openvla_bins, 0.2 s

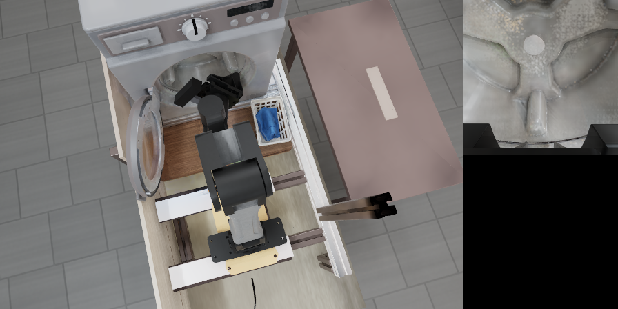R 5 -206 834, 6 -90 43, 59 -32 -74, 32. Camera 933, 0 -23 -97

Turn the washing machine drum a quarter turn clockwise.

128 128 128 128 128 128 109
